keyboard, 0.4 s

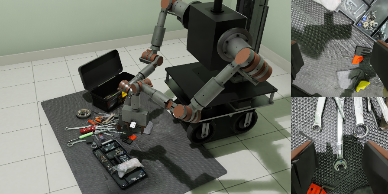R -168 1314 1595, -31 95 4, 14 0 99, 44. L -56 1174 1383, -1 100 0, -94 -1 34, 72. Camera 1381, 0 56 83, 100 0 0

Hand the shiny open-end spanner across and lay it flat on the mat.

R> a1 f32 x18
